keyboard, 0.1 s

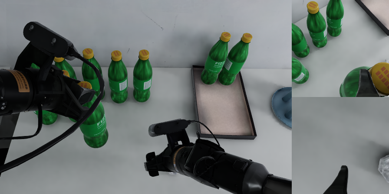R 80 617 227, -20 91 36, 95 9 29, 75. L -98 364 256, 44 72 53, 80 -4 -60, 28. Camera 721, 4 83 56, 100 -5 0

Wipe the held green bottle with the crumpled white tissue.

R> f1 L> x28
